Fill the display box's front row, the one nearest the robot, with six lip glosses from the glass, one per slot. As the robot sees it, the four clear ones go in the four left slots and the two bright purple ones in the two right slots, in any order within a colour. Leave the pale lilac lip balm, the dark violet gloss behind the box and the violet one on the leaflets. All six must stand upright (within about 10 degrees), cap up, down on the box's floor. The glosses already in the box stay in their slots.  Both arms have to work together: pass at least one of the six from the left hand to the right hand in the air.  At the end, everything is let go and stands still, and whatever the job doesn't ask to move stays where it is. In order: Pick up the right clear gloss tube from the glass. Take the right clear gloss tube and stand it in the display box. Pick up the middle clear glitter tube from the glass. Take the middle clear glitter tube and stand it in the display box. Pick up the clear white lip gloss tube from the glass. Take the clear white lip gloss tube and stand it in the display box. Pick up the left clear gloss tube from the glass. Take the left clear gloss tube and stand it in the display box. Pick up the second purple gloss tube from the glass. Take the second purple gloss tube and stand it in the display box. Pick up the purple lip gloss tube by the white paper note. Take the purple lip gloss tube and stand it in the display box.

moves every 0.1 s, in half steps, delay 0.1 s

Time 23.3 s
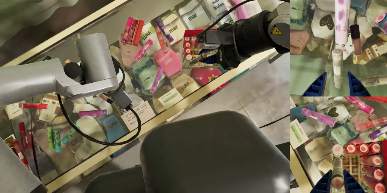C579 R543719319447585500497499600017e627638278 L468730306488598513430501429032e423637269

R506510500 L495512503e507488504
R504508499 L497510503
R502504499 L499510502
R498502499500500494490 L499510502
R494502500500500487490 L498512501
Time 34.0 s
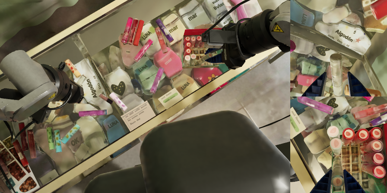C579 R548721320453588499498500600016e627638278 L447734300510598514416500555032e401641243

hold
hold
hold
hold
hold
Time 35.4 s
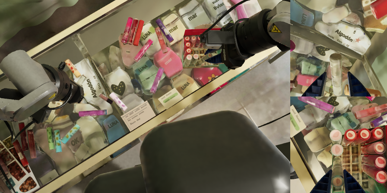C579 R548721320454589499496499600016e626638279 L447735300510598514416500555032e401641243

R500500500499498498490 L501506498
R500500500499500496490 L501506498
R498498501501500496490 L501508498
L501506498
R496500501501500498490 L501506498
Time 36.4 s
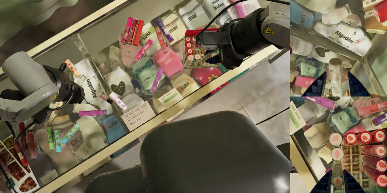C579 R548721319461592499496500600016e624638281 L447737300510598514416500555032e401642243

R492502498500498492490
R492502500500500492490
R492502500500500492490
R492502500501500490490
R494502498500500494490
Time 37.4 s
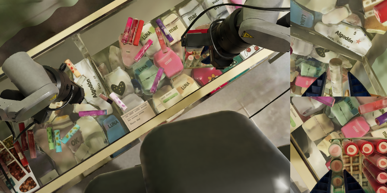C579 R545721319475597499495499600016e617641289 L447737300510598514416500555032e401642243

R494504498499500496490
R494504498
R496504499e497492503
R496504499e499492502
R500500500
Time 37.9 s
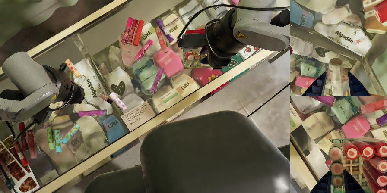C579 R544721319478598499495500600016e615640290 L447737300510598514416500555032e401642243

hold
hold
hold
hold
R498500499500500500530 L500500500500500500469
R498500499500500500530 L500500500500500500469
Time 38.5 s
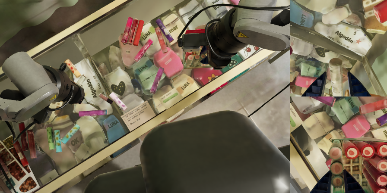C579 R545721319478598499495500600019e615640290 L447737300510598514416500555024e401642243

R498488499500500500522 L500500500500500500483
R498476501 L500498500500500500486
R488458499498498506500 L501488498500500500486
R479446494495498511500 L499476496500500500486
R464442489487498521500e503476497 L514454496502504492490
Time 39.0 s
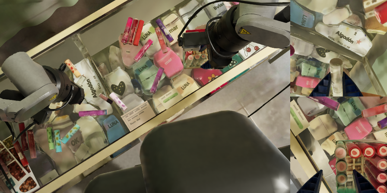C579 R543716317476597496494503600044e615638290 L447736299510599514416501555015e401641243

R451442483479496529500e502486499 L528436491502508486490
R445448482475496534500 L555424489503512476490
R436450477472496540500 L579418488504518466490
R433456472469496541500 L594418486506520458490
R433456472469496541500 L600420486505520456490
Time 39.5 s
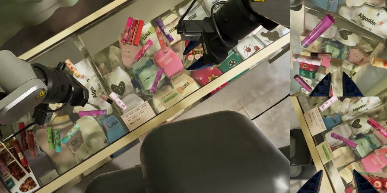C579 R529702310449582473485523596044e615639291 L462719296533593513426518564015e399636238

R436456471470496539500 L603424482503522455490e495520494
R436456471470496539500 L605422483503522455490e498532501
R436456469470494539500 L595430482502520459490
R436460469470494537500 L584438485503518463490
R442474470476496531500 L559456492502512473490
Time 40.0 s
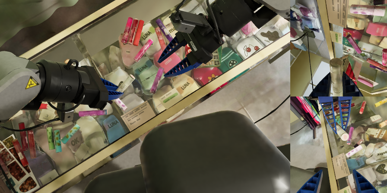C579 R511691302427548451468540586044e610650293 L488699291569572505452541578015e399640237

R449486468482498524500 L539470495501508484490
R460498472490500514500 L520486497502504492490
R468508474496498505500 L506494500
R478510481
R486510485
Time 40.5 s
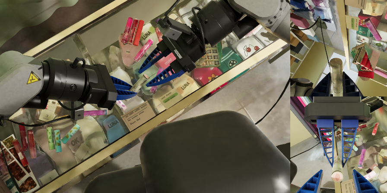C579 R501689295422531445461544581044e606659293 L495694290576564502461544581015e399643239

R493506494
R499502498
hold
hold
R500498500501500498460
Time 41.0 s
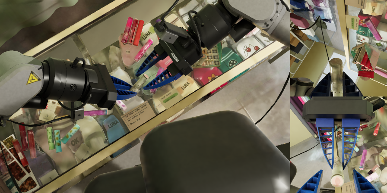C579 R499690293422531445460544581044e605660294 L495694290576564502461544581015e399643239

R500498500501500496460
R498496499502500499470
R498496499502500501485
R498498499502500501485
R500498500500500500485
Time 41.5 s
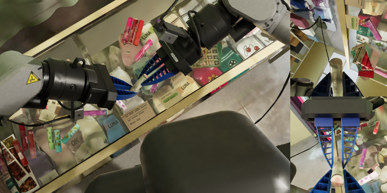C579 R499690293423532445461544581016e605659294 L495694290576564502461544581015e399643239

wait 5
R498498499 L500500500498500499518
R498498499 L500500500498500499518
R507498504 L490494499500498500513
R516500509502500499490 L482488499
R544504521511502491490 L471490498491488502500
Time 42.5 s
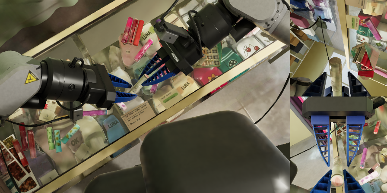C579 R500690294423533445461545581016e606658293 L494693290577564502461545580032e399641237

R564506529517504484490 L463494497485476502500
R588504541526506474490 L462508495476460503500
R605506548534508468490 L462520493467448505500
R614504552540508464490 L464532489461442505500
R616506551541508460490 L465536490458436507500
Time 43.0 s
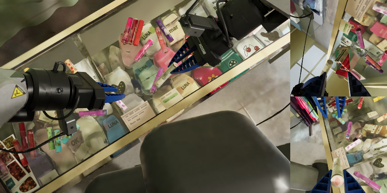C579 R522692303431559459474533591016e617645288 L485694289572568513436558551032e396634228

R616504551541510460490 L468538488460438507500
R617504549541510460490 L470536489462440508500e499488477
R598516543534508468490 L469536491460438507500
R579526538530506477490 L467538490460436507500
R553552524517504491490 L468538488460436507500
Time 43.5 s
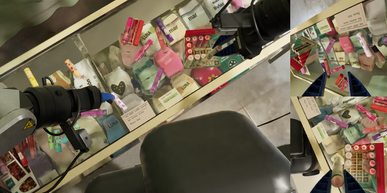C579 R550695316453588490489506599016e626628277 L477704287556579524423561481032e396630222

R531570513508502500490 L469538487460438507500
R515578505500502506490 L470536487460438507500
R504574499497502512490 L472536490461438505500
R501556498497502510490 L471536492461440505500
R501540498498502506490 L469536491458438507500e501536532
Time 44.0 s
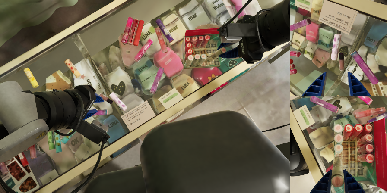C579 R555710320450587496491499600016e629629274 L469713284539590521448540425032e396631225

R498518499e502520499 L471536493460440507500e503540532
R501508498e502514499 L473538492463440506500
L477538493470452504500
L481536494476464503500
L489530495485478502500
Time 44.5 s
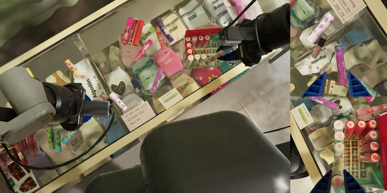C579 R555715319448585496492500600016e630633273 L461723281527596505499505400032e398639234

L495524496494492500500
L496514499
L498504499
hold
hold
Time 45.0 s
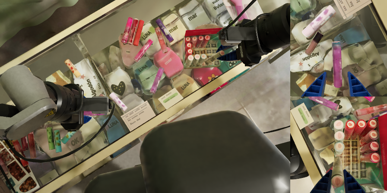C579 R555715319448585496492500600016e630633274 L460727281526597502506500400032e398641235

R498504501 L500504500
R496508501 L500506500
R496510499 L500510500
R499512498 L499512502
R501514498 L500514500
R500514500 L500514500
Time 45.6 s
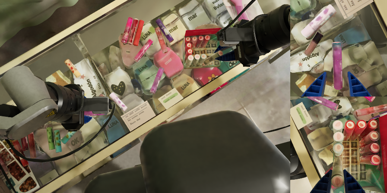C579 R554717320448585496491499600016e629634274 L460728281526597502506500400032e398642236

R500514500 L498514499500498500500
R501514498 L498514501
R502512499 L500512500
R507512498 L500512500
R504510499 L500512500
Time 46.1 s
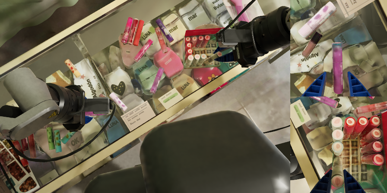C579 R554720320448585496491499600016e629636275 L460732281526597502506501400032e398643236

R502506499 L500514500
R499504498500500494490 L500514500
R495502496501500488490 L498512499
R485500495503498484490 L498512499
R482498497502498480490 L500512500
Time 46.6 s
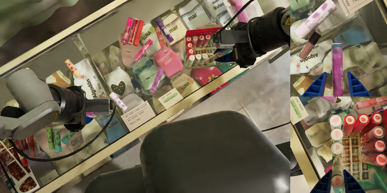C579 R555721320452588497492499600016e629636276 L460734281526597502507500400032e398645236

R480498496502498480490 L501512498
R478498496502498480490 L500512500
R481500494501496482490 L498512499
R482498497500496485490 L498510499
R488500497501498490490 L500506500
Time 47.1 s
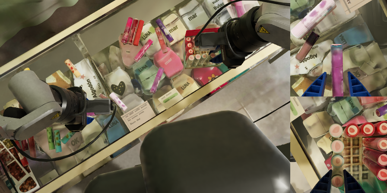C579 R551721320470595498492499600016e623639283 L460737281526597502507500400032e399646237

R492500500502500494490
R497500497
hold
hold
hold
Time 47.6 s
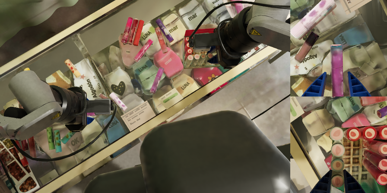C579 R550721320474597499492499600016e620640286 L460737281526597502507500400032e399647237

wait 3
R500500500500500500530 L500500500500500500469
R500498500500500500530 L500498500500500500469
R500490500500500500523 L500498500500500500483
R500482500500500500505 L500498500500500500486
R488464497496498505500 L496490499498498499486
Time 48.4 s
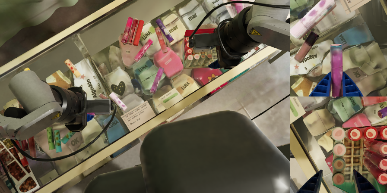C579 R550720319475597498492500600045e620639286 L460737281526597502507500400015e399646237

R478450491491498510500 L494480498498498499486
R456440487483498522500 L503460505499496496490
R435434479476496532500 L515444506497492489490
R419436472467496542500 L534428512492486479490
R406438464461494549500 L549420517488478471490
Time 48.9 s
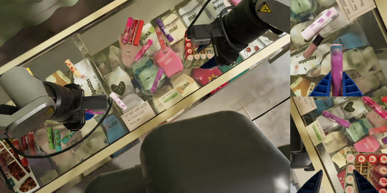C579 R538706313457588481486515598045e618639287 L463728281533595500512496401015e398643235

R405442462458496550500e473542519 L566416524488472463490
R404442459458496550500e469550520 L580416526485468458490
R409450461462496545500 L584418527482466455490e500522500
R412454459464494544500 L586418525482466455490e501528498
R425472463471496533500 L575428520485470460490
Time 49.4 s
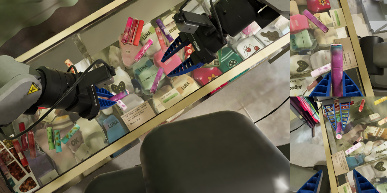C579 R513690302427548451468539586045e611650292 L482707287565576501533473410015e398643235

R439488465479498523500 L564438515487476465490
R456500472490498514500 L547456510488484476490
R471510479496500505500 L532472505492490483490
R482512484 L516484503498494491490
R489512488 L505496497
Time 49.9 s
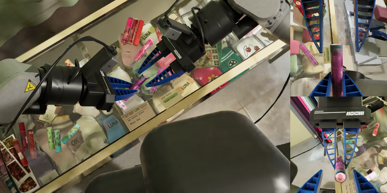C579 R500689294422531445460544581045e605660293 L495695290580559507539456419015e398646235

R495508494
R499504498
hold
hold
R499502502501500498460
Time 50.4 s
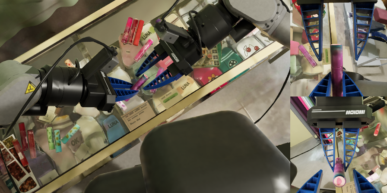C579 R499689293422531445460544581045e605661293 L496694290581559507539455420015e398646235

R499502504503500497460
R499500504503500497470
R499498502501500498484
R499500502500500500484
R499500502502500501484
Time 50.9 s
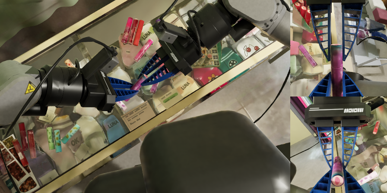C579 R499690294423533445461544581016e605660293 L496694290581559507540456420015e398646234

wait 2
L500498500500500500518
R499498502 L500498500500500500518
R509498505 L492494500500502500513
R518500509 L484490499
R548502520507502492490 L480490503505510504500
R571504529515506484490 L480492503511520505500
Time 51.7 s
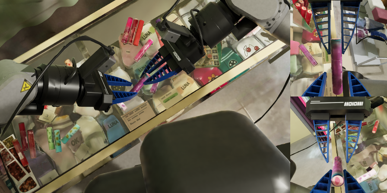C579 R503690295423535446462543582016e607658293 L493693289580559506538456418032e398645235

R596504541526508474490 L494500507521536508500
R612506544533508466490 L502512509528548512500
R621504548536510463490 L513522512533556516500
R623502549539510461490 L519528514535560516500
R625502549539510459490 L523530513535564516500
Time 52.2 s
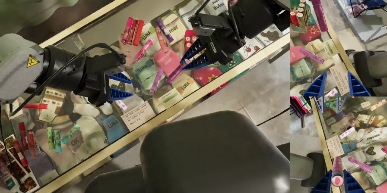C579 R530693306434567465479528594016e620641285 L493696291572568489504480402032e404649246

R624500547539508461490 L523532513535564516500
R609512540532508468490 L523530513535562516500
R591524537528508475490 L521530513535562516500
R562548524518506489490 L519530514535562516500
R538568513508504500490 L519532514534562518500e552472549
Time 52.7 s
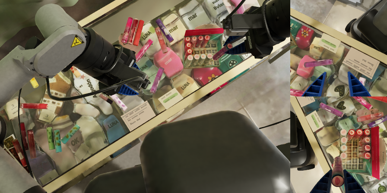C579 R557697318455589494490501600016e629626273 L498705294550584478448509415032e417651264

R518578503500502508490 L521532513534562518500e550466544
R504578499497502512490 L519532514536562519500
R501558498495502509490 L519532514537564517500
R501540496496502507490 L519530512535564516500
R500518500 L519532512534562518500e545470526
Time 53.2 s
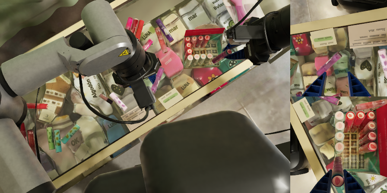C579 R560713320449586497491499600016e630629271 L503713298525596487409518464032e430647273

R501508498 L519532512536564519500e544464521
L517532513536562519500
L517534511533560516500
L515534506525548514500
L512532503520534510500e526482510
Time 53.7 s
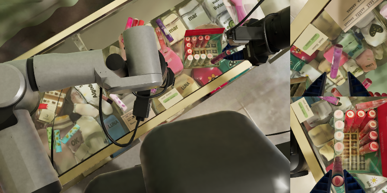C579 R560715320448585496492499600016e631631272 L508722302508599510403506522032e440642278

L508526502511520505500e519478506
L499520504505512506500
L499510504503504503500
hold
hold
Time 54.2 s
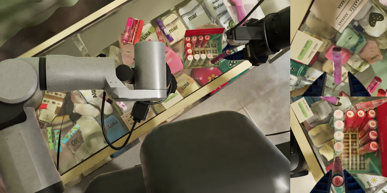C579 R560715320448585496492499600016e631631272 L509727303506599516406500535032e443641279

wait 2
R499504498 L500502500
R495508496501502498490 L501504502
R495512496 L501508502
R494512498 L501510504500502500500
R498512501 L501512504e506494502
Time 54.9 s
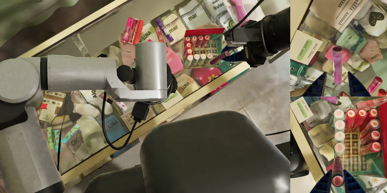C579 R559716319449586497493500600016e630631272 L510728303506598517406500535032e444641279

R499512502 L503512505e508492502
R501512502 L500512506
R502514501 L501512504
R504512501 L501512504
R506512500 L501512504498502499500
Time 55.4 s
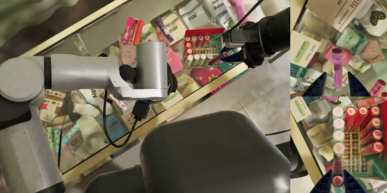C579 R559719320448586497493499600016e630633273 L510731304506598517407500536032e445641280

R506510502 L499512502
R502508501 L498512499
R498504499500500494490 L498514499
R494502498501500488490 L500514500
R488500499503498482490 L500512500
